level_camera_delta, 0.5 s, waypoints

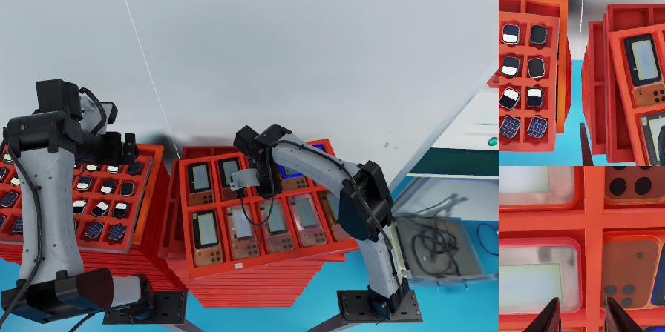R 51 779 419, 1 100 0, -17 0 99, 29. L -313 559 404, 2 87 49, 100 -2 -1, 98. Camera 873, 0 84 55, 100 0 0

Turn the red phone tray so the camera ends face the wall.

R503532506498498499499
